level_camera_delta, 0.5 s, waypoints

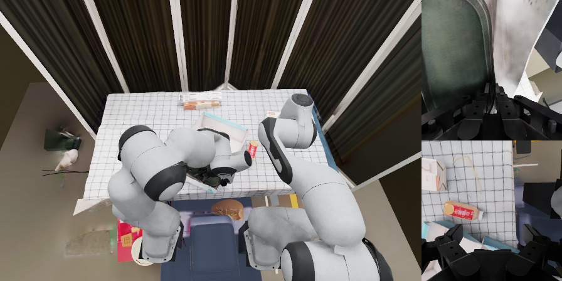R 302 878 466, -2 100 -2, -4 -2 -100, 85. L -41 1083 413, -66 75 6, -37 -27 -89, 6. Camera 1177, 2 87 50, 100 -2 0

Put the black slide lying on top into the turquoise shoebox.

L500514501500500500495
